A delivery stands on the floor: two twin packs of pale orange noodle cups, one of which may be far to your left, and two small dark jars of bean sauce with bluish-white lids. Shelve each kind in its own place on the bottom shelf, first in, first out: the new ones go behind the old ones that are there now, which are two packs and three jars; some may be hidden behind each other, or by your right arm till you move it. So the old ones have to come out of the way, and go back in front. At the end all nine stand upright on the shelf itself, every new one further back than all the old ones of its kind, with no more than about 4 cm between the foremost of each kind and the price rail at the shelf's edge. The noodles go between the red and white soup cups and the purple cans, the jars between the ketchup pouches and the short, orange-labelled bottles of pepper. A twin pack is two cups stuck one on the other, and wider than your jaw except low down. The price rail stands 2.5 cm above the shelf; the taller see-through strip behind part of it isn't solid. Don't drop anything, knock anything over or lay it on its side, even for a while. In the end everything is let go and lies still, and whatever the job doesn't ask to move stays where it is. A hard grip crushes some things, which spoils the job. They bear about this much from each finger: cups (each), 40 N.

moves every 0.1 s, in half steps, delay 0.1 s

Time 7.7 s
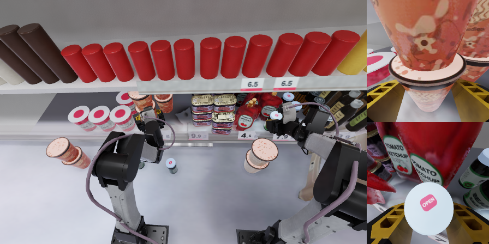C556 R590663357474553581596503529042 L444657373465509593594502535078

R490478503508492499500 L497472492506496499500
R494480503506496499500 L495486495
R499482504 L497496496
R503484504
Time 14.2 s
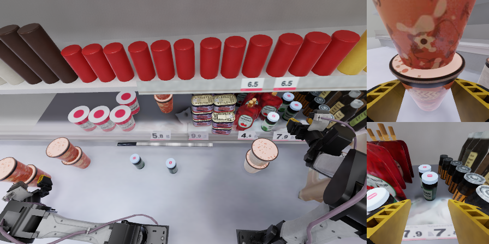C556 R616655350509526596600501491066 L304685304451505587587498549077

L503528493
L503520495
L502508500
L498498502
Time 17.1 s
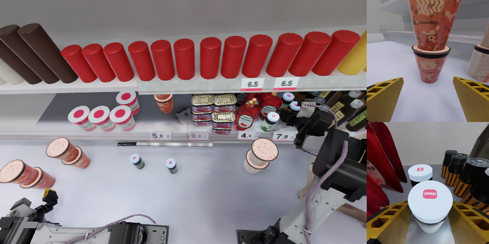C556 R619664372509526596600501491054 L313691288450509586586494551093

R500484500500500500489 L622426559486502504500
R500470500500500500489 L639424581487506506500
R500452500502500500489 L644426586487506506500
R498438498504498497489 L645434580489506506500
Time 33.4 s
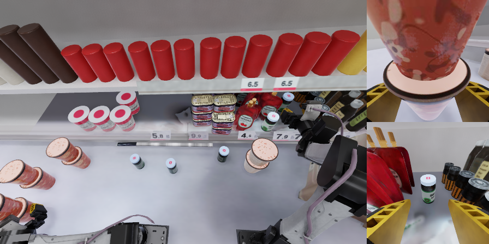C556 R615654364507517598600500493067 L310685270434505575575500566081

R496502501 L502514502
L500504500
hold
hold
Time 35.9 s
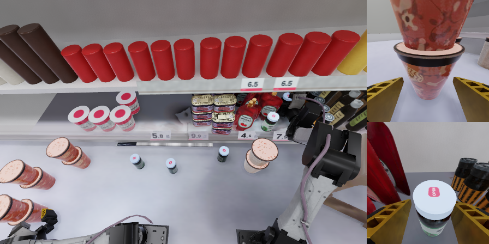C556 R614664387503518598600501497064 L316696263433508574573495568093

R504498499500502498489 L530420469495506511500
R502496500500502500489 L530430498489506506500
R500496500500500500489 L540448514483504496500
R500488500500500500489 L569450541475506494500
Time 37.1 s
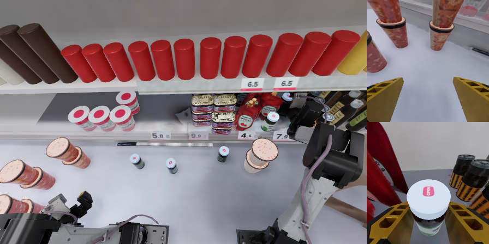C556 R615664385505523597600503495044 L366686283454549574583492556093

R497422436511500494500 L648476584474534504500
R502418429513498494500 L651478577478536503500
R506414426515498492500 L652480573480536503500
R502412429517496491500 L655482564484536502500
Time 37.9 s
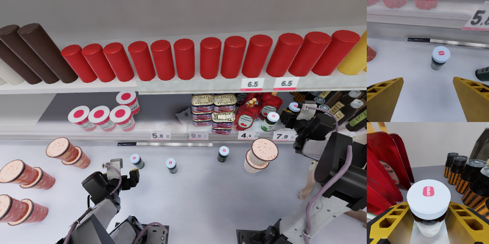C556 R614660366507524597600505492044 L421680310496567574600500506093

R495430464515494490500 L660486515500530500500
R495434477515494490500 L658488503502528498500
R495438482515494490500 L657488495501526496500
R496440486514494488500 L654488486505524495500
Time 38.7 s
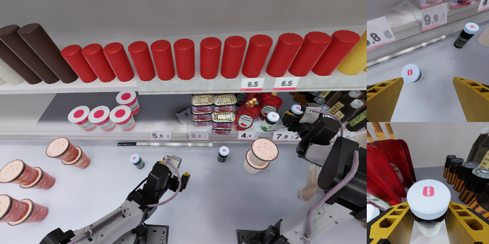C556 R613657362505522597600504493044 L482678309535565568588501453093

R497462494509496493500 L659458481524514482500
R497486496 L660462475523514480500
R498504498 L659466471525512478500
R500506498 L659470469527510476500
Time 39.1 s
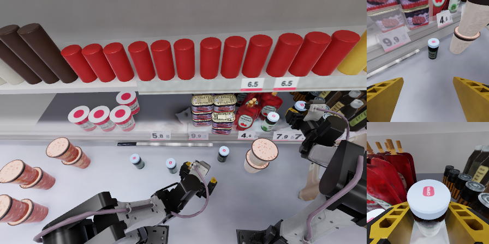C556 R613650361504517598600501496044 L511674304551554567579501439093

L659474467529508476500
L646482473529502476500
L632486479530500473500
L596494492529494476500
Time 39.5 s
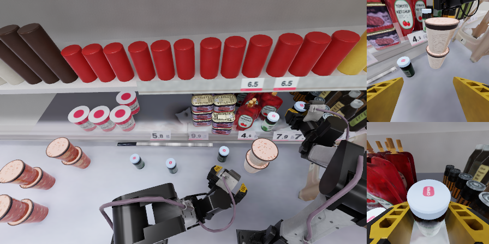C556 R613650361504517598600501496044 L539672298564535569574499432093

L569502502528490482500
L542510514521490489500
L531512520517492491500
L525512521513494494500
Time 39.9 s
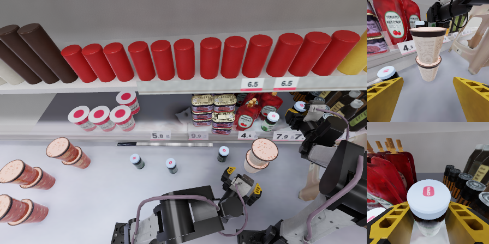C556 R613650361504517598600501496044 L551675299565519574576499434093

L525512521510498497500
L516502516508498497500
L510490511505498495500
L508484501
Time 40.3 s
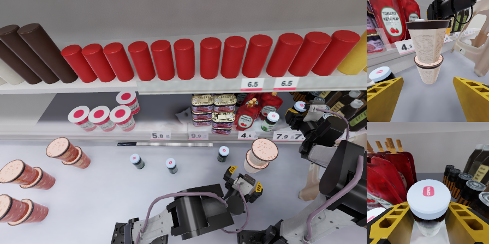C556 R613650361504517598600501496044 L554680301563515576577501436093

L508482499
L506484499
L506484499
L506486499
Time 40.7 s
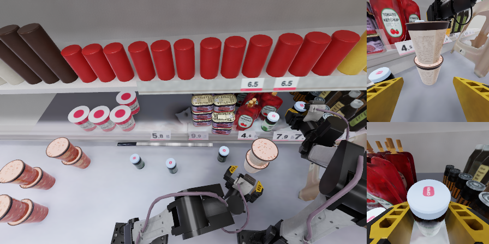C556 R613650361504517598600501496044 L554679302563514576577501436093

L504490499
L504490497
L502492498
L502492500
L502492500
L502492500
L502492500
L502492500
L502494500
L502494500
L502494500
L502494500
L500494500
L500494500
L500494500
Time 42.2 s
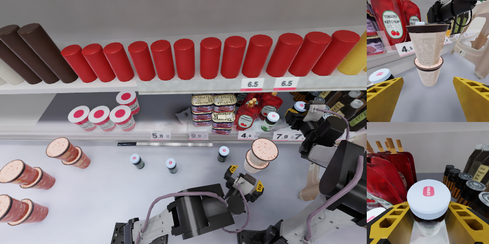C556 R613650361504517598600501496044 L555678302563513576577501436093

hold
hold
hold
hold
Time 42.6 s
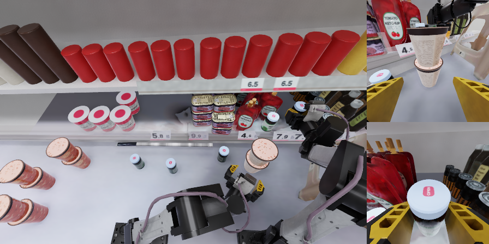C556 R613650361504517598600501496044 L555678302563513576577501436093

hold
L507518509500498500500
L516532516500494500500
L535564529500488500500
L538608539501484506500
L529614536503478508500
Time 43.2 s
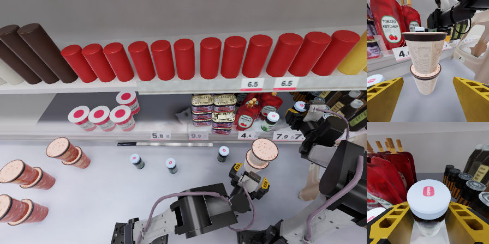C556 R613650361504517598600501496044 L561678304562508578579497438093

L519598534505472505500
L512564539507476505500
L510548543505484505500
L509544545501492510500
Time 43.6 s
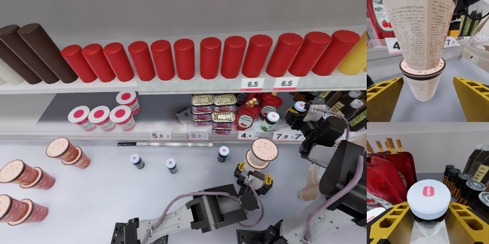C556 R613650361504517598600501496044 L568686310553503585585497447093

L507550551498494512500
L509552545498498512500
L511552535498502512500
L507554517498504512500
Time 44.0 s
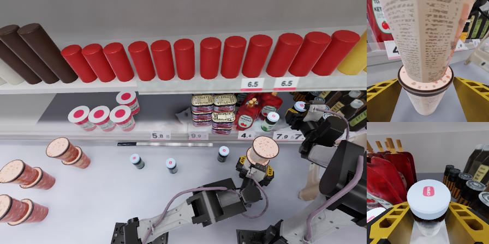C556 R613650361504517598600501496044 L570686318548502588588496452093

L503554506496506513500
L502556498496508513500
L501554496496508513500
L501554496496508513500
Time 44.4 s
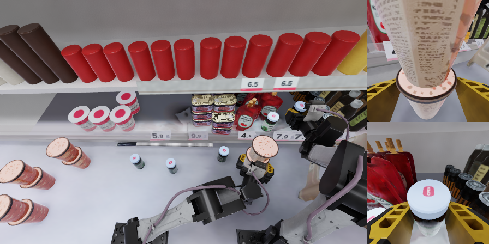C556 R613650361504517598600501496044 L570686320547502588588497453093

L501554496496508513500
L499548494497506510500
L497530496499504506500
L498508502500500502495
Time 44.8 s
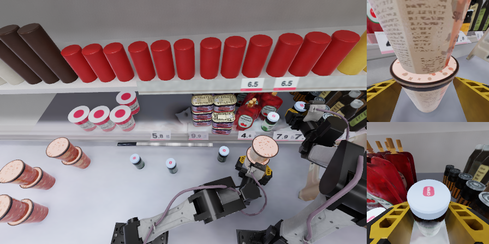C556 R613650361504517598600501496044 L571692320550506587587500450093

L501494504500498500495
L499494506500498500489
L501492504500498498489
L503472504502498498489
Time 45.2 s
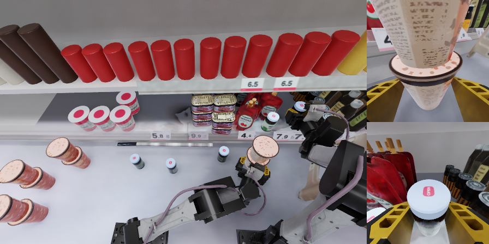C556 R613650361504517598600501496044 L570693320550507586587501450083

L502452502502498498489
L502438500500498498489
L502424500502498498489
L500426500503498493495
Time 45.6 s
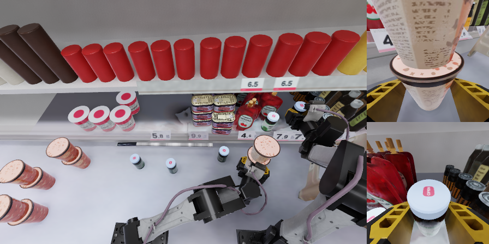C556 R613650361504517598600501496044 L571693320550509586586504450076

L502430502505498489495
L502436502503498490495
L500440500503498490505
L502438502504498487500
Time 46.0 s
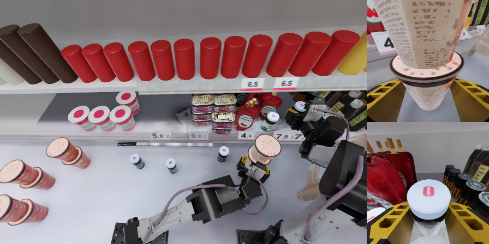C556 R613650361504517598600501496044 L570692320550510586586505450076

L502436502504498487500
L505438503504498487500
L504452501503498490500
L502474500501498494500
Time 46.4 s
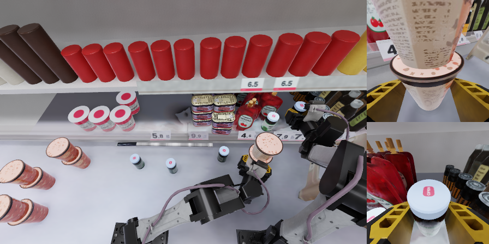C556 R613650361504517598600501496044 L571686320550508586586503449076

L498498498
L496508499
L496508501
L496506501
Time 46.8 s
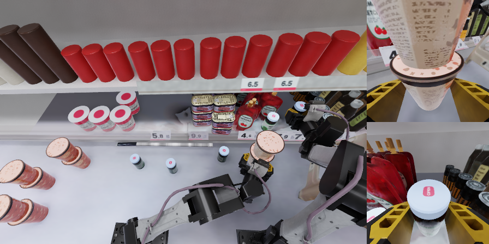C556 R613650361504517598600501496044 L571683320550506586586501450076

L498506500
L498506498
L498506500
L498506500
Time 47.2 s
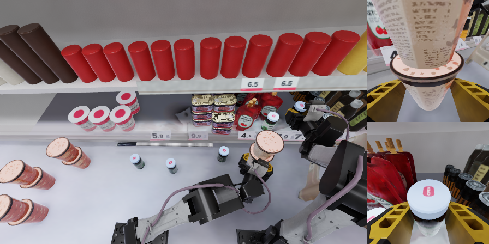C556 R613650361504517598600501496044 L571683320550506587587501450076

L500506500
L500506500
L500506500
L500506500
L500506500
L500504500
L500506498
L500504498
R500494484 L487490496
R499486468 L475474492
R497482436 L447436485500496500500
R489466413 L433382481503494492500
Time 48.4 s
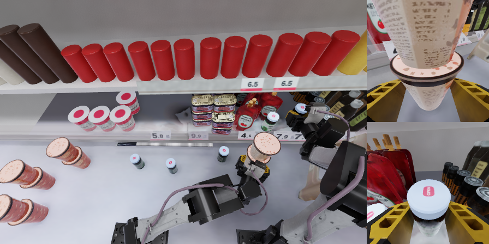C556 R614653358506520598600502494044 L567686319549510587587505450076

R484458401507496495500 L407342487506492485500
R479466400507494495500 L388336492506490485500
R478478420505492493500 L365366503505488489500
R478484443505492493500 L349392518503484493500
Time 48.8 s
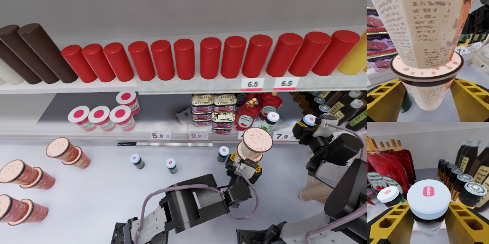C556 R615651341509520598599504490044 L550666315547508588588503453076

R480486462507508493500 L337422534501480496500
R484492470507522493500 L335436536502480498500
R500516472503546495500 L336454540502480498500
R512538472500564498500 L338464540502482498500
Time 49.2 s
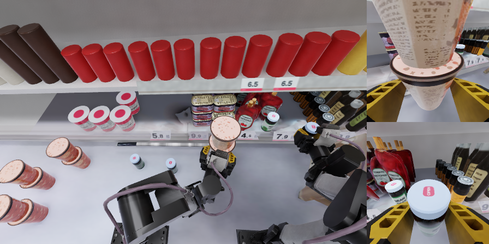C556 R613651334515517597599501484044 L521653321534507594594501466076

R522560471496578503500 L342474537502482500500
R535582465493588507500 L343478535502482500500
R542600456489594510500 L359480531502484500500
R545602449489598510500 L372484527504488499500
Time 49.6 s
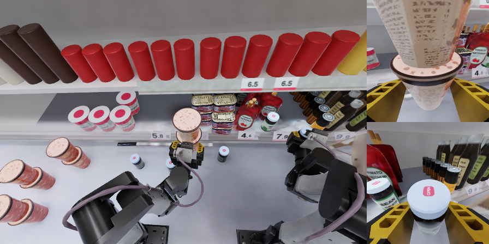C556 R613659333545517587589500454044 L491649328517506598599500483076

R542598443495600505500 L404490520502494502500
R540594442498600500500 L428496517501498504500
R539576452505594493500 L466496519501506504500
R534562457508586489500 L489502522499510504500
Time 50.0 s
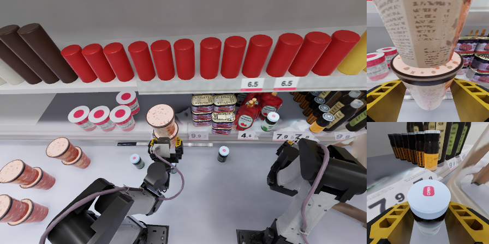C556 R616679328577525559562497421044 L471648333506505600600498494076

R525544462510570488500 L507514535499512504500
R515536465508554489500 L515522550499510504500
R508528473509536491500 L519522550501508504500
R505530479505524493500 L520510540503508504500
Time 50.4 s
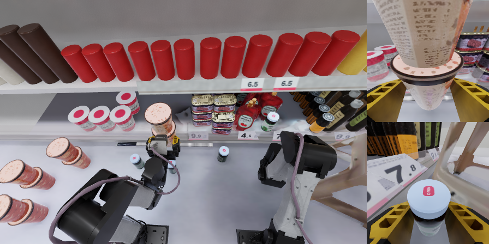C556 R620688325592520534535497406044 L469651337507508599600499493076

R500522484501514496500 L516502526505506503500
R497510490502510498500 L511494519504506501500
R497500494502508498500 L510490515504504501500
R495498497502506498500 L508490515504504501500
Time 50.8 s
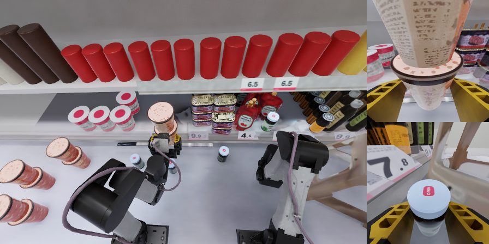C556 R621692323594518529530498404044 L470654340508508599600499492076

R495498497 L508488515504504501500
R495500497 L508488515504504501500
R495500497 L508492511
R497500496 L505500505
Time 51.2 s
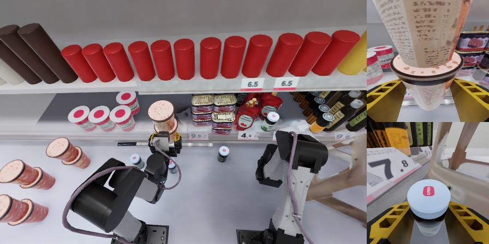C556 R620691323595517528528499404044 L471652341509506599600499491076

R499502496
hold
hold
hold
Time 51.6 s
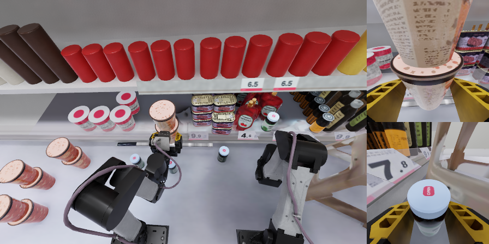C556 R620691322595517526527499404044 L472652341510506599599500490076

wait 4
R500510500 L500506514
R498520502 L502512528
R498526502 L501514524
R499520504 L501508510
R499508504
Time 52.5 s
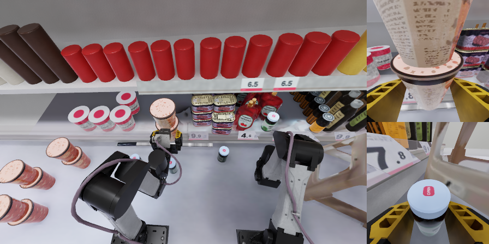C556 R620695322595518526527497404044 L471654345509506599600500491076

R498506502
R498506500
R498506500
R496506501 L502498512
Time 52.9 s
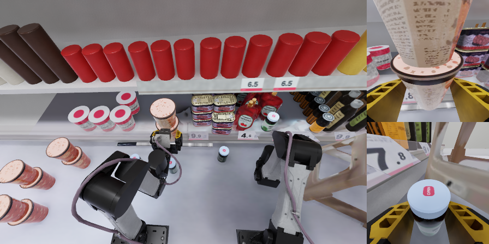C556 R620695322595517526526498404044 L472654345510506599600500490076

R498506500 L503498524
R498504500498498500540 L505502538
R498504500498498500540 L506510544
R488496498498498500520 L508514553
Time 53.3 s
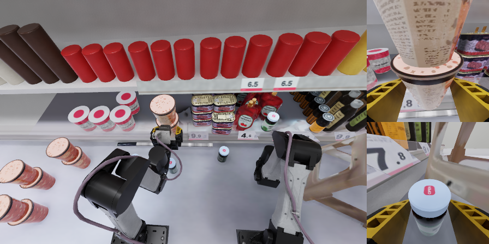C556 R620695322595516526526499404073 L472652350509504599600499491075

R481488495 L509510559
R464474487 L510510569
R452458479 L511510575
R449444481 L512514581
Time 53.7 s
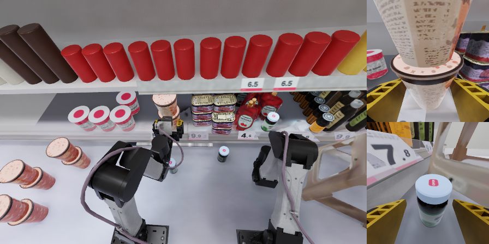C556 R616696322594518528529496404083 L473653361509505599600499491075

R453440483510506499500 L512518585
R467450481510506499500 L513520587
R479460479508508499500 L513522587
R491472481506508499500 L513524587
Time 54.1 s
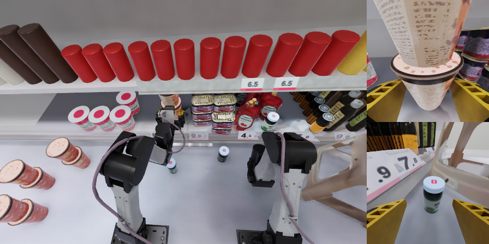C556 R608689321594518529530496405083 L475655376509505599600499491075

R498478484506506497500 L513524587
R502482486504504497500 L511530577
R502484488 L510536567
R502488488 L507536549
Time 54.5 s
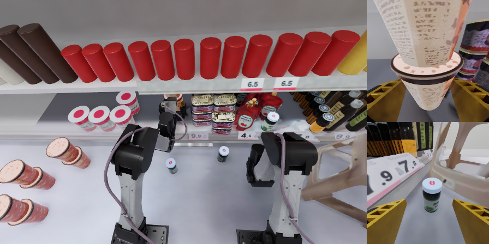C556 R607688320595517528528499404083 L476658391509505599600499491075

R503488490 L505534538
R501486494 L503522520
R502488498 L503512510
R502494498 L503508504496500503519
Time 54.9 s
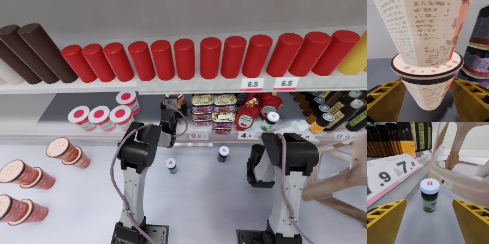C556 R607687319595516527528498404083 L477662397510505599600499490075

L503510504496500503519
L500502488496500501511
L498500470494500501500
L493484438492500501500
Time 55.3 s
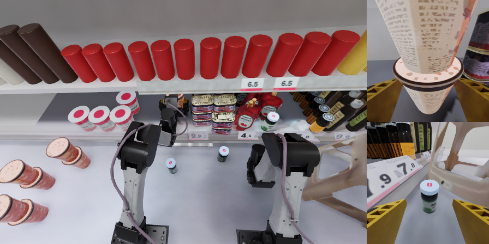C556 R607686319595516527528499404083 L477661397510504599600500490093

L492462414
L493444394
L491448384
L493480366
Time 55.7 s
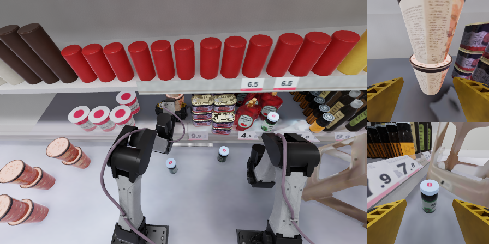C556 R607686319595516527528498404083 L475655385510505599599500490093

L491502356
L487510352494498501500
L485508353494496501500
L483506369494496501500
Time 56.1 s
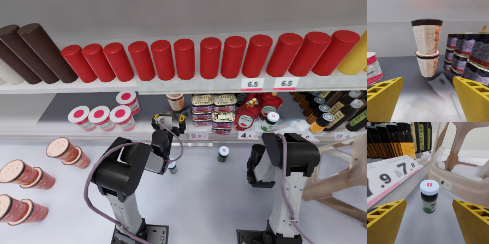C556 R607686319595516527528498404083 L474652363512504599599500488093

L483508385494496501500
L483510413496494501500
L486512433494494501500
L488514457494494501500
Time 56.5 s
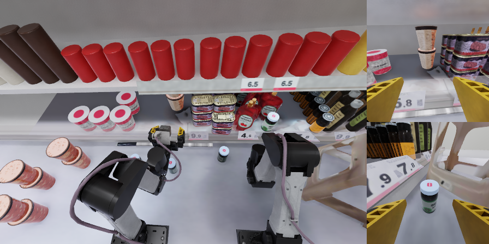C556 R607686319595516527528498404083 L473651347512504599599500488093

L490510471496496501500
L491514479494496501500
L493516479494498501500
L493516479494498501500
